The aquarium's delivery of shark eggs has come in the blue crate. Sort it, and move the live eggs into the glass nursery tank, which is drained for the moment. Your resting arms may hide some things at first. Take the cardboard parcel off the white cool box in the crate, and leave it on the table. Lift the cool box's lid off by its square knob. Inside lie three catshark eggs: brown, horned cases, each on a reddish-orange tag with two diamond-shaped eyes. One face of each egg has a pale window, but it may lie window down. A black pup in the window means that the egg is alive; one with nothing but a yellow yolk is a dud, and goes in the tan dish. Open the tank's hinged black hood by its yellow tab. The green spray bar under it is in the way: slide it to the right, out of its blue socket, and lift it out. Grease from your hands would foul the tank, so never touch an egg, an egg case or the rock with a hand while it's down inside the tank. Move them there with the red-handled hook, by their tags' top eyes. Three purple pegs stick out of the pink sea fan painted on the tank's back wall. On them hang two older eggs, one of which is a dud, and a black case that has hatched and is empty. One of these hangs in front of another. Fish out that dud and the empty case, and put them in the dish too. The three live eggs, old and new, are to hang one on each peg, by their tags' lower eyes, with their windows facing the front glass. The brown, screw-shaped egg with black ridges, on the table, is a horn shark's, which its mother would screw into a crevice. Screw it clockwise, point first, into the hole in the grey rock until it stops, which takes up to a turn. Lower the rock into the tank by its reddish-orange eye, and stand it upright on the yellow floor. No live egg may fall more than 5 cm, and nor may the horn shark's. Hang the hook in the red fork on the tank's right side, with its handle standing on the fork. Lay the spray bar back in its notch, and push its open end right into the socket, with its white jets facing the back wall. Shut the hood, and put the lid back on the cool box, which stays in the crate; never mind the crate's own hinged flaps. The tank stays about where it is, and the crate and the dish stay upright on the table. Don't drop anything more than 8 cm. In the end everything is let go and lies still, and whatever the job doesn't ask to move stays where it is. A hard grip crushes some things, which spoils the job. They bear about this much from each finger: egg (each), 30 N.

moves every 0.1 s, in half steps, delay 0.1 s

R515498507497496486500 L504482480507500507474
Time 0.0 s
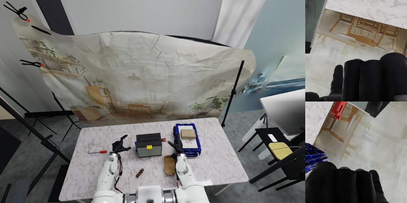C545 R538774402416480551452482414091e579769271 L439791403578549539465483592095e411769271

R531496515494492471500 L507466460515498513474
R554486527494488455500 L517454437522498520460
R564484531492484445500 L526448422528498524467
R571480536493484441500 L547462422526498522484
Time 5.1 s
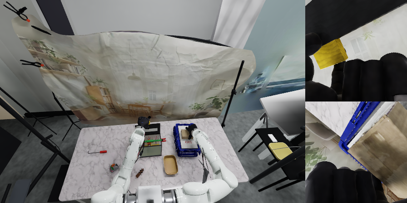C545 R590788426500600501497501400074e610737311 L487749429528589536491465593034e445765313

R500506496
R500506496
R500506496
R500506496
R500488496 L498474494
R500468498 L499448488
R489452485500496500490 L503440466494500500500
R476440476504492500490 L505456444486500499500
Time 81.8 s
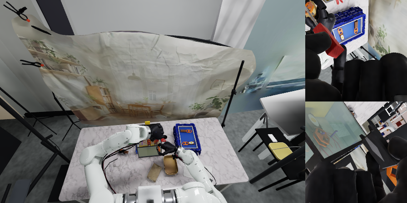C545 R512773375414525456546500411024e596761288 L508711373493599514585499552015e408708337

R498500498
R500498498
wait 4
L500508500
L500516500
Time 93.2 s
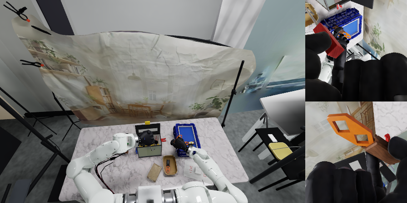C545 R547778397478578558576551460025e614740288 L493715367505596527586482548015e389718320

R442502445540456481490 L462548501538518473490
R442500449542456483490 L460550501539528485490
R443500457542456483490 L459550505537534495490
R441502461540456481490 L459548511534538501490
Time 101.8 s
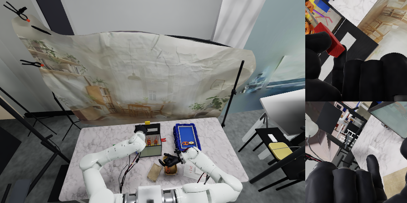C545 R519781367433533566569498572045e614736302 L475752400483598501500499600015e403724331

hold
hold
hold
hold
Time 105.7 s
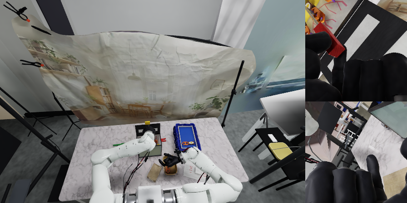C545 R519781367433533566569498572045e614736303 L490758405482598500500499600015e417725338

R500498502468508503500 L501476516
R500500504453512504500 L501472508
R498498506443516505500 L500470502
R498498506439516505505 L501480486
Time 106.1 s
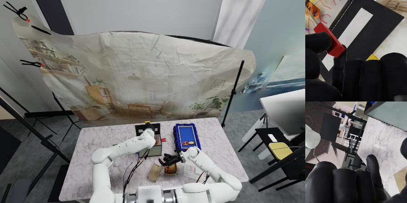C545 R519780368436548560574519564045e613737303 L490754407482598500500499600015e418723339

R498498504439516507505 L504488470e492482501
R496498504441516507500 L505492464e488480501
R496498504441514507500 L501490466
R496498506439516507500 L498446476500512500490
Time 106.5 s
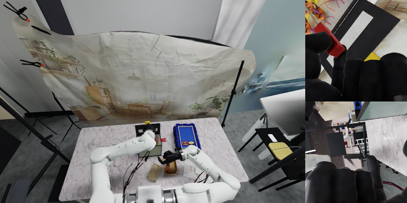C545 R519779369439568540579547539048e612738305 L491752401483598500500499600015e416719340

R498498506439516505500e499498508 L495402486502526500490
R498498504439516505500e500498506 L492370501506532498490
R500500502439516505500 L492372505504532498490
R500500502439516507500 L489372507504532498490
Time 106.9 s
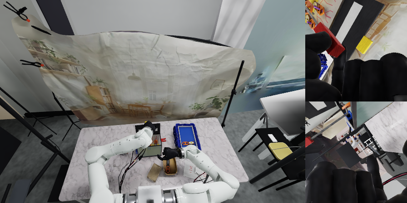C545 R518778370439578514579561504048e612738305 L491735398482598503519501598015e412713339

R498500502439516507500 L489372507504532498490
R498498504441516507500 L498384498504532496490
R496498504441514507500 L505396488502532496490
R496498504439514507500 L530436456502530498490
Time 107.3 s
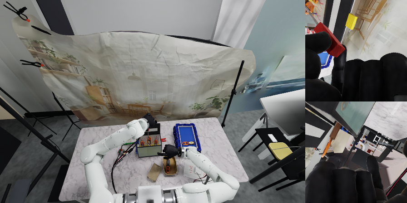C545 R518778371435575486574558467048e612739304 L491712397484598507543501590015e409705338

R496496504439516505500 L550466430504526498490
R498496502439516505500 L542492407502530500490
R498496500441514507500 L516496403502530500490
R498498500441514507500 L493514419500528498490
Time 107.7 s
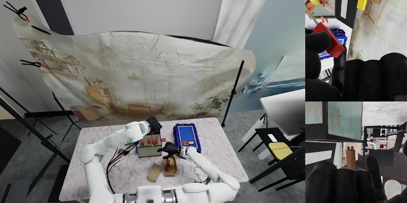C545 R517776373428559464565539435048e612739304 L499706382487599511561500580015e409703338

R496500498439514505500 L487528433496530496490
R496498498450512504500 L505542460493526493490
R496498498457510505500 L528546480491522491490
R496498498470508504500 L529542488491518493490
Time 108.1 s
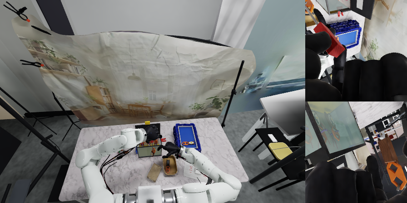C545 R517776373421538452556511418048e613737303 L500712370492599510575499566015e403709334

R498498498478504502500 L525534492492514495490
R498498498488502501500 L512516497496508498490
L504506500
hold
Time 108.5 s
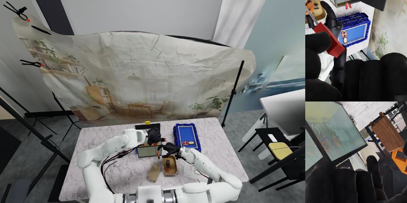C545 R517776373419530450553500415048e614735303 L504717369496600506580500560015e403714334

hold
hold
hold
hold
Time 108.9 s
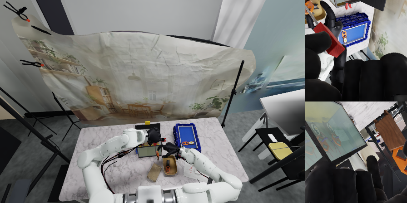C545 R517775373419530450553500415048e614735303 L504717369496600506580500559015e403714334

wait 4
R488504495
R479508488
R468512479
R464512475
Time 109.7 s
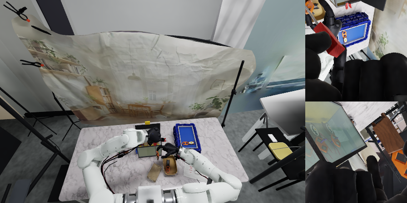C545 R514777372419531450552500415048e614736303 L504717369496600506581500559015e403714334

R468510477500498502493
R475508484500498502493
R487504493500500500460
R494500496500500500460
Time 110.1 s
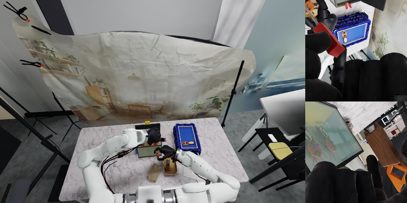C545 R509778368419530450553501415035e612738303 L504717369496600506581500559015e403714334

R498500498500500500481
R500502500500500500481
R500500500500500500481
hold
R500496500
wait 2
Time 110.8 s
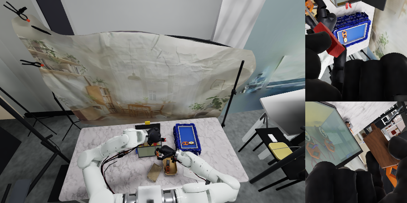C545 R509778368419530450553501415024e612738303 L504717369496600506581500559015e403714334

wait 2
L500508500
L500518500
L491522491
L479520486
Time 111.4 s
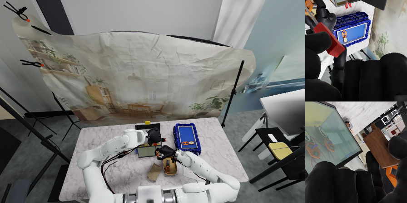C545 R509778368419530450553501415024e612738303 L504718369496600507581499559015e403715333

L465512481
L458506476
R510510501511492493490 L448502470
R518520501521484484490 L443502465
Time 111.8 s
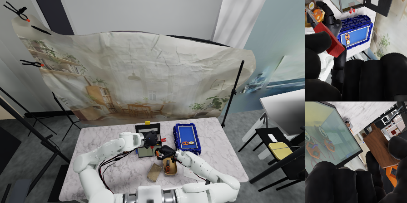C545 R509778367420532449554501416024e612738303 L497721364496600506581500559015e397716329

R529530510534476475490 L461500481
R535532511541472469490 L484500495
R537532515543472469490
R535532513543470469490
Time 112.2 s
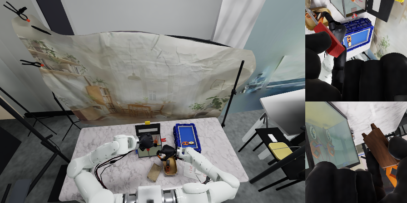C545 R515785368439559447570509429024e612737306 L491720361496600506581500559015e391717323

R535534513543470469490
R533532511543470469490
R533532509541470469490
R531530509540468471490
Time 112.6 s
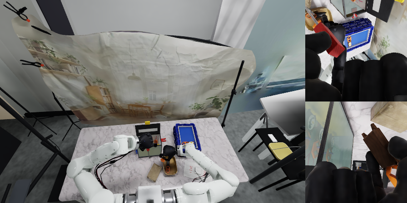C545 R523794370468586460586509450024e612736308 L491721361496600506581500559015e391716323

R532532507542468471490
R532534503541468469490
R532536501541468469490e509474507
R532534503541468469490e512472505
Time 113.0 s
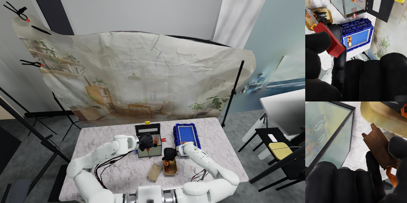C545 R531801372496599486596500473024e612734309 L491721361496600506581500559015e391716323

R534538499541468467490
R530538498541468469490
R525544494534472473490
R521550494530476474490
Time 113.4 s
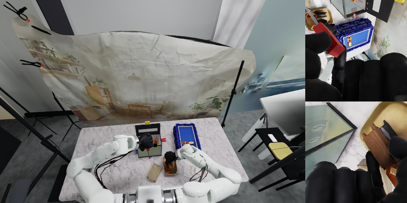C545 R538809373519596519598482492024e614731310 L491721361496600506581500559015e391716323

R513566493515486485490
R503580490
R503572492
R503556492
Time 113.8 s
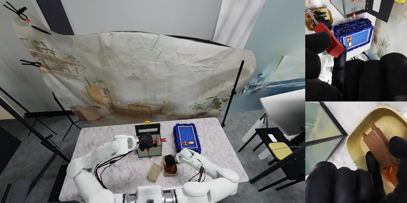C545 R540821373525592531597474498024e612733310 L491721361496600506581500559015e391716323

R500530496498500500516
R498514494498500500516
R500506496500498500513
R498504496
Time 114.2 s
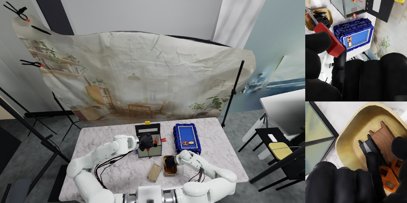C545 R541826373525592531597474498030e611736311 L491721361496600506581500559015e391716323

R500504496
R500504496
R500504496
R500504498
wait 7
R500474498 L479514508500494500490
R500448496 L459530515500486502490
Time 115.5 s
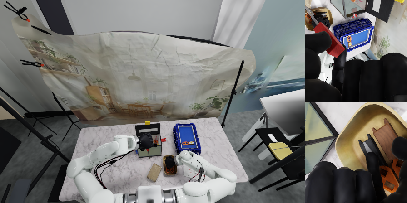C545 R541826372525592530597474499031e611735310 L491721361496600506580500560015e390717322

R502412506502502500500 L432546522502478502490
R503390514 L420554525502476502490
R518386526503518506500 L412562527500472504490
R531390535503532512500 L412562527500472504490
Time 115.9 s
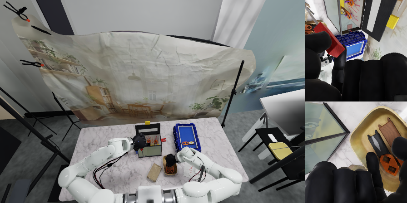C545 R542809372526593527597474496031e616728308 L477730366493600507571499571015e382719310

R545400540503538510500 L414562525500474502490
R545408538503538510500 L412562527500472502490
R549422540503540510505 L412562525500472504490
R553434542501544512505 L412564525500474504490
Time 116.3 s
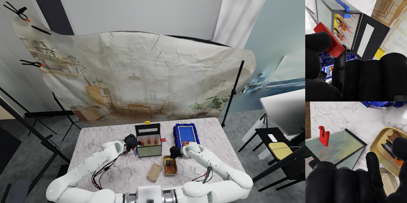C545 R550790379524595520593483469032e621718302 L460741372491599507556499583015e375718294

R560458547501552514500 L412566525500474504490
R570478554501558514500 L410566527500472504490
R574494552499560516500 L412564525500472502490
R574498554501560516500 L412564525500472502490
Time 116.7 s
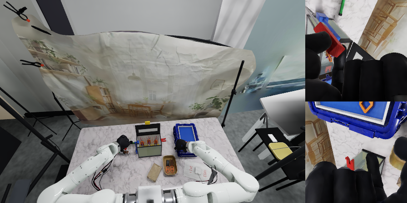C545 R562783389519598511576492435034e622712298 L443753378487599507540498592015e372714284

R574500552499560514500 L410566525498472504490
R574498552499560516500 L412566525498472504490
R572496554501560516500 L428558522500478502490
R570498554501558516500 L445550516500482502490
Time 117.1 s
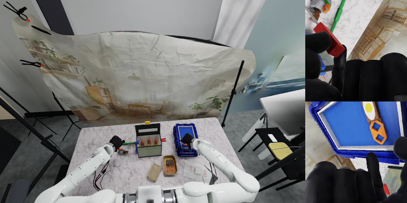C545 R577783400510599503540499409034e623712298 L426765383484599505522498597015e371712280

R555498545499550514500 L467542507500490502490
R543496536499544512500 L488536503
R528500526501526508500 L500522500
R520508520502512502500 L500510500
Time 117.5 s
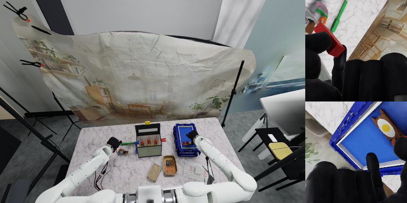C545 R588784407501600499507499400034e622715300 L420772385483598504517498599015e372713280

R511506513
R503500506
R500496502
R500494502
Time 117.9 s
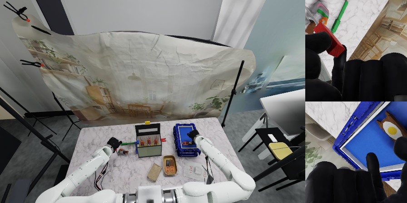C545 R590785409500600500504500400034e621717301 L420773385483598504517499599015e372714280

R500494502
R500496502
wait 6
R500516502 L505502518
R500534502502498500500 L509504537500502500490
R500560498 L513500541
R500576494 L509496539
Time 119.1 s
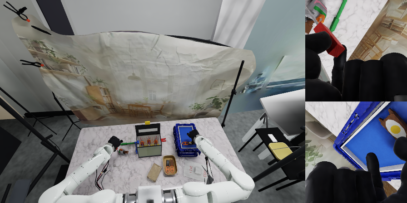C545 R590788411500600502505502400034e621718301 L421774389483598504517499599015e373717283

R500570496 L507490533
R498558496496498502500 L506484527
R494540496498498502493 L505480518
R489532493498500500493 L503478512
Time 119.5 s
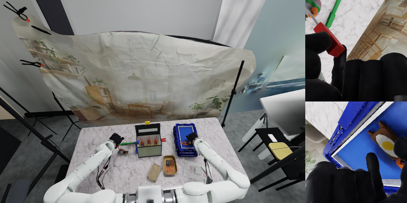C545 R589799411500600502505502400034e619723303 L422772395483598504517499598015e374721288

R490520495498500500468 L502476506
R495512494498500500470 L500474504
R498508494498500500481 L500458502
R498510494498500500481 L500442500
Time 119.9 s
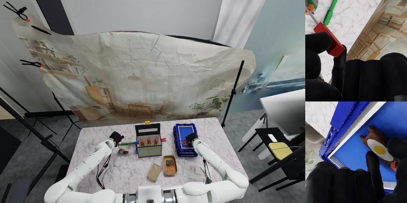C545 R588801411500600502505502400024e618725304 L423768395483599504517499599015e374720289

R498510494498500500481 L498428502
R498508494 L500428502
R498508496 L506420497
R498508496 L511412489
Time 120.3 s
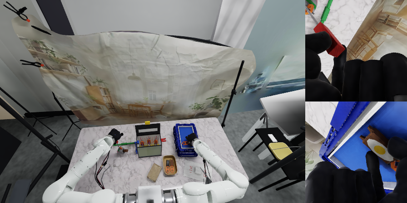C545 R588801411500600502505502400024e618725304 L423757395483599503517500599015e374718290

R498508496 L517402483
R498508496 L522400482
R498508496 L524398480e504498520
R498508496 L526398480e508500529
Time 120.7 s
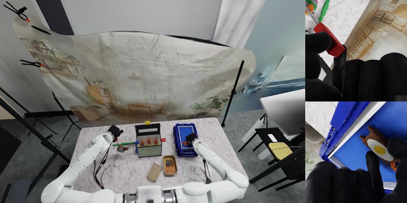C545 R588801411500600502505502400024e618725304 L426739391483599502516500599015e374715292

R498508496 L530400480504500498490
R498508496 L530404480
R498508496 L530414482
R498508496 L529422484
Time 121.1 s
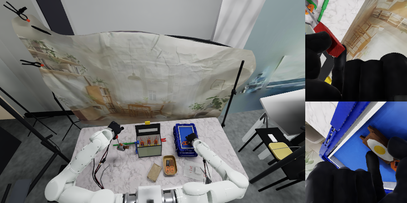C545 R588801411500600502505502400024e618725304 L432722386483599502516500599015e376714299

R498508496 L548428482504498500490
R498508496 L566430479
R498508496 L587454487
R498508496 L595480498502500500490
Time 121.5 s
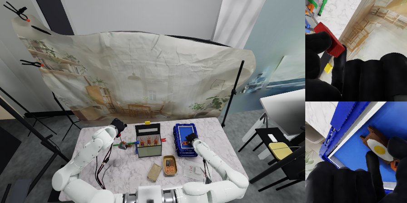C545 R588801411500600502505502400024e618725304 L442710383483599503514499599015e381711310

R498508496 L597496514e548464570
R498508496 L594498528e551454562
R498508496 L573496544502498502490
R498508496 L564496551
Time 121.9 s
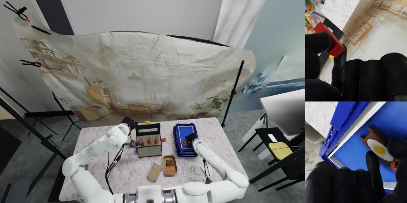C545 R588801411500600502505502400024e618725304 L460708387484599504513499599015e391706324

R498508496 L558500551
R498508496 L558502547500498500490e545462534
R498508496 L558504533e538458525
R498508496 L549502520
